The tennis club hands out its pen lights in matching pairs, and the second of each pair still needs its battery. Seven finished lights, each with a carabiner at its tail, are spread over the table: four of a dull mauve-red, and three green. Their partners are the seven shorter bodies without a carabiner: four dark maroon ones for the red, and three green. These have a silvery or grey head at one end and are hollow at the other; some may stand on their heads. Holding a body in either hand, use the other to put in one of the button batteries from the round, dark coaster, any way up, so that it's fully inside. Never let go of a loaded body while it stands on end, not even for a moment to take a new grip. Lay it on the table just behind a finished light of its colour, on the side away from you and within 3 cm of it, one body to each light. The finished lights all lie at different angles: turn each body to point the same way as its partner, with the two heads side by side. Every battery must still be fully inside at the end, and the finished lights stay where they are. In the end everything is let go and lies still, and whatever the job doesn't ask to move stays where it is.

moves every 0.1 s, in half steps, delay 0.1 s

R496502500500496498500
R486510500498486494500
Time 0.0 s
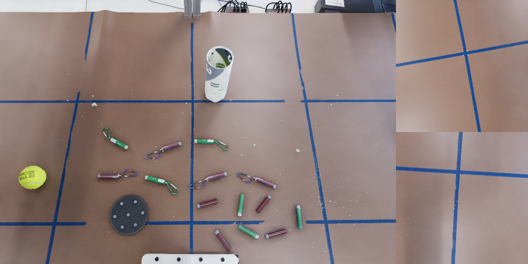C569 R702650327504600500600496509087 L291638318498599510599504486087

R468524499494470488500
R444538500491448482500
R420552498487426474500
R394566495483404470500
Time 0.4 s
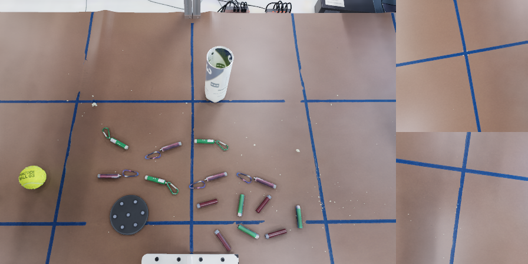C569 R698653326510599498597491523087 L291638318498599510599504486087

R368576492481384465500
R341582484477366463500
R317586477477352461500
R293588466475340463500
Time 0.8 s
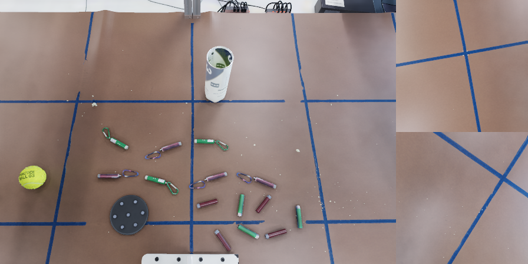C569 R685661326524597498577483561087 L291638318498599510599504486087

R271586452475330463500
R317564459479368473500
R302558446479364475500
R286552430481360477500
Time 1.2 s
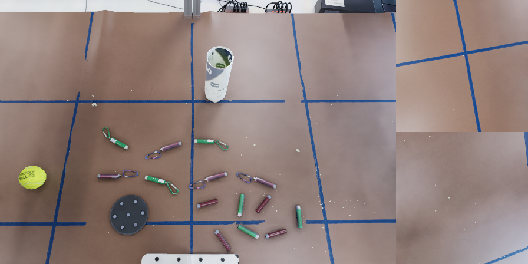C569 R658672321537592509514484598087 L291638318498599510599504486087

R257550407481346479500
R304536419486378484500
R291530402486374484500
R285520384488372486500
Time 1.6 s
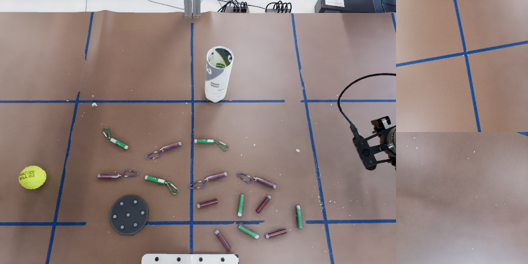C569 R635677312536590522463492593087 L291638318498599510599504486087

R268512362490364488500
R317504385492394492500
R316494375494394494500
R324486369496400496500
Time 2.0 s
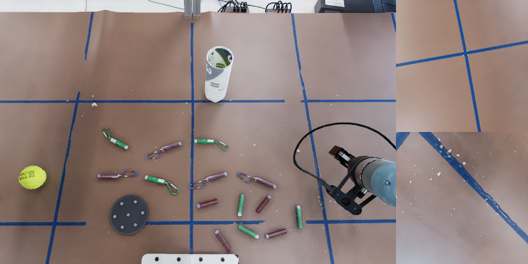C569 R610680298526590535422499563087 L291638318498599510599504486087

R326478361496400498500
R336472359498404500500
R356468368498414502500
R383468389500430502500
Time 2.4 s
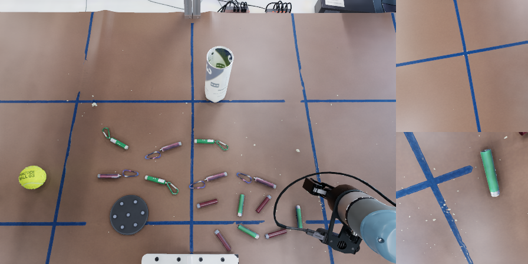C569 R587677280510591541402501521087 L291638318498599510599504486087

R416474416500450502500
R446482445500468502500
R469488469500482502500
R483494482500490500500
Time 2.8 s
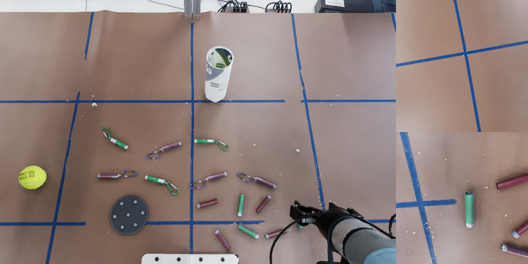C569 R578675271501591542400500501087 L291638318498599510599504486087

R492496492
R496498496
R498498498
hold
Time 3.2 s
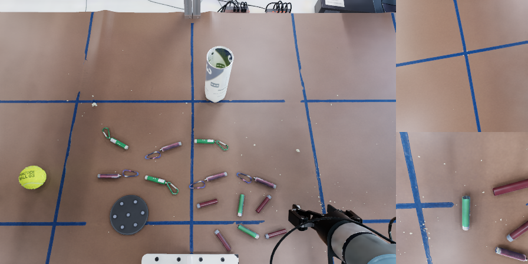C569 R577674270500591542400500499087 L291638318498599510599504486087

L504502502
L512504506498498502500
L528510513
L551516523496494504500
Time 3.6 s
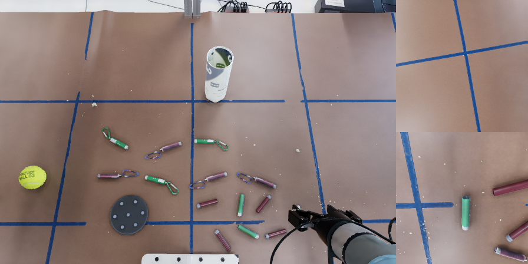C569 R577674270500591542400500499087 L291638318498600510599504486087

L575524532494492506500
L599532537494488508500
L623540543492486510500
L647548544492484512500
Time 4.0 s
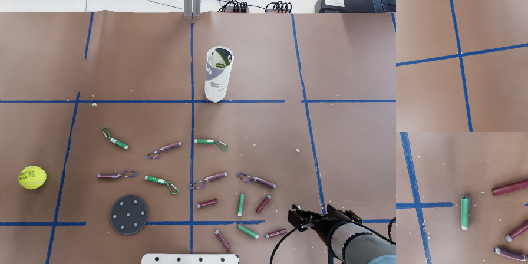C569 R576674270500591542400500499087 L299641321495600507599506489087

L671558541494482512500
L695566537494482514500
L717572526496480514500
L736578513498480512500
